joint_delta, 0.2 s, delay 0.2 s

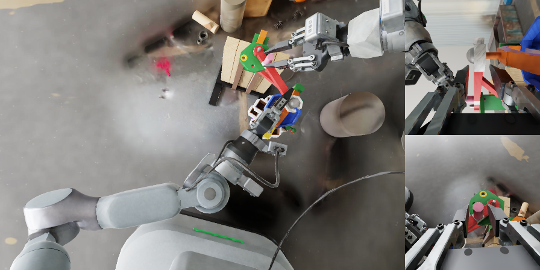R joints 20 51 -64 74 51 -7 -64, 519 -3 445, -13 76 -64, 98 18 1, 30. L joints 52 -59 35 -111 67 40 -4, 459 -68 411, 90 -44 -1, 0 1 -100, 32. Camera 289 69 967, 5 7 -100, 23 -97 -5

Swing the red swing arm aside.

R504493501500501501490506 L513511497485508508499501
